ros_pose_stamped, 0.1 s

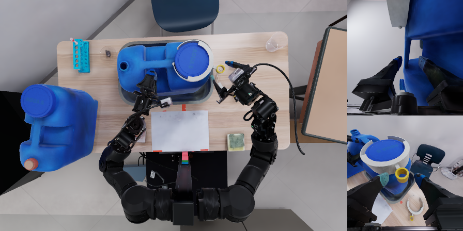R 436 -123 415, 69 61 -38, 66 -75 1, 61. L 440 104 396, 95 -32 -8, -8 0 -100, 39. Camera 304 0 1214, -2 5 -100, -3 -100 -4
right_pose: {position: {x: 0.4364, y: -0.1232, z: 0.4146}, orientation: {x: -0.776, y: -0.296, z: -0.522, w: 0.195}}
right_gripper: {position: 0.0612}
left_pose: {position: {x: 0.4401, y: 0.1041, z: 0.3957}, orientation: {x: -0.436, y: 0.592, z: -0.555, w: 0.390}}
left_gripper: {position: 0.0388}

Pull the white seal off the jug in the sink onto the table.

right_pose: {position: {x: 0.4363, y: -0.1231, z: 0.4146}, orientation: {x: -0.776, y: -0.296, z: -0.522, w: 0.195}}
right_gripper: {position: 0.0617}
left_pose: {position: {x: 0.4471, y: 0.1022, z: 0.3964}, orientation: {x: -0.436, y: 0.587, z: -0.560, w: 0.390}}
left_gripper: {position: 0.0379}
